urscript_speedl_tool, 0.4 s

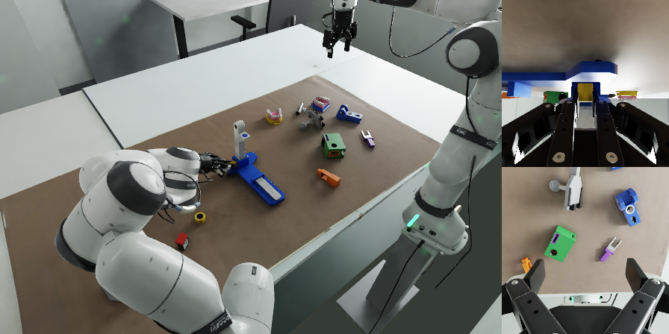R 333 519 1130, 9 99 -7, 82 -3 57, 87. L -79 826 846, 70 52 50, -58 0 81, 18. Camera 868, 0 70 71, 100 0 0

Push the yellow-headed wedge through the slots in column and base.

speedl(in_tool([-0.001, 0.043, -0.018, 0.00, 0.04, -0.21]), a=5) # right
rq_move(1) # right
speedl(in_tool([0.005, 0.003, -0.005, 0.01, 0.00, -0.01]), a=5) # left
rq_move(246) # left
